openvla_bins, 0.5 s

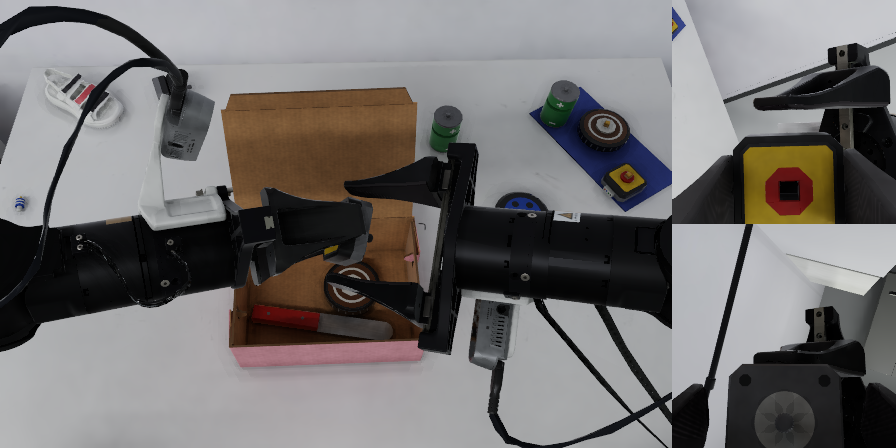R 15 7 437, -93 -9 36, -19 95 -24, 62. L -3 5 433, 93 -15 32, 30 -18 -94, 43. Camera 706, -2 -49 -87

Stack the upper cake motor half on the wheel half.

151 130 125 138 136 124 182 102 127 126 129 118 132 0
